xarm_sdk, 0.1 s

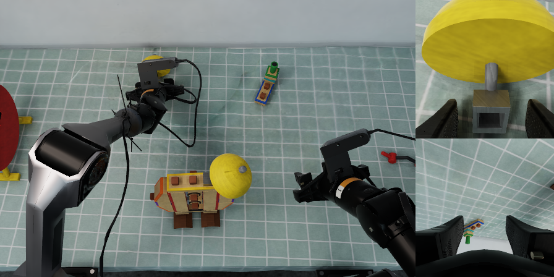R 225 -212 152, 54 20 -82, -35 94 0, 55. L 517 138 20, 76 5 -65, 10 -99 4, 46. Camera -7 -3 852, 40 0 -92, 1 -100 0
right.set_servo_cartesian([225.2, -212.0, 151.8, 179.9, 35.0, -159.3])
right.set_gripper_position(467)
left.set_servo_cartesian([516.5, 137.9, 19.7, 176.1, -49.1, 8.9])
left.set_gripper_position(390)

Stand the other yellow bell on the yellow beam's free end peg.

right.set_servo_cartesian([225.1, -211.9, 151.5, 179.9, 35.0, -159.3])
right.set_gripper_position(477)
left.set_servo_cartesian([516.7, 137.9, 19.8, 175.9, -49.2, 9.1])
left.set_gripper_position(357)
